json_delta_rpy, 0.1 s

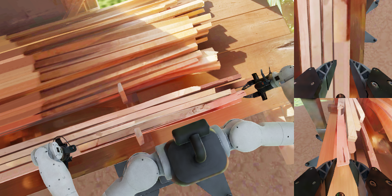R 197 -444 112, 4 66 -75, 100 -1 4, 32. L 194 521 144, 2 -12 -99, -100 -1 -2, 31. Camera -4 181 1514, 24 -8 -97, -33 -94 0

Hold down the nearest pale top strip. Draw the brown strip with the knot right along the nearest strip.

{"right": {"grip": 0.26}, "left": {"position": {"x": -0.2, "y": -6.3, "z": 0.2}, "grip": 0.27}}
